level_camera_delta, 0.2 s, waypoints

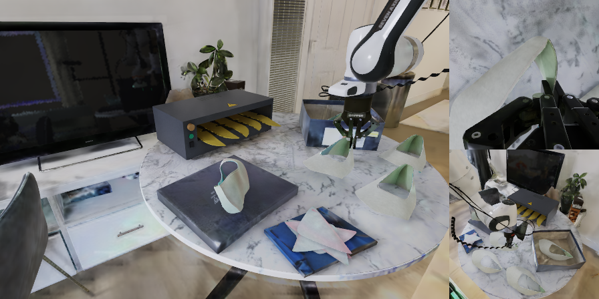R 412 346 712, 8 99 -6, 89 -10 -45, 7. Camera 445, -1 45 89, 100 2 0

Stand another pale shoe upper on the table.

R499515500502499501494
